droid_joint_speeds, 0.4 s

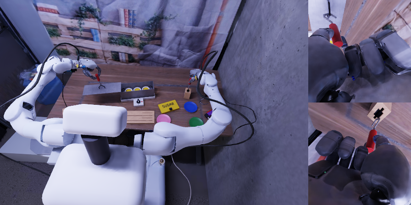R joints 0 -72 -61 -81 -9 4 24, 687 -406 194, 12 6 -99, -97 21 -11, 17, tips -46 -151 237, -44 -175 237, -19 -135 144, 4 -133 147, 21 -137 140. L joints 24 72 22 -97 12 -29 -40, 566 287 286, 8 6 -100, 95 -30 6, 16, tips -77 154 214, -79 181 216, -35 142 113, -14 141 109, 7 145 107. Camera -238 -211 1100, 60 6 -80, 10 -100 0

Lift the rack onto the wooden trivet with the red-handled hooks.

[0.00, 0.00, 0.00, 0.00, 0.00, 0.00, 0.00, 0.91, 0.000, 0.000, 0.000, 0.000, 0.000, 0.000, 0.000, 0.000, 0.000, 0.000, 0.000, 0.000, 0.000, 0.000, 0.000, 0.40, -0.03, -0.30, 0.32, 0.17, -0.39, 0.21, 0.91, 0.000, 0.000, 0.000, 0.000, 0.000, 0.000, 0.000, 0.000, 0.000, 0.000, 0.000, 0.000, 0.000, 0.000, 0.000]
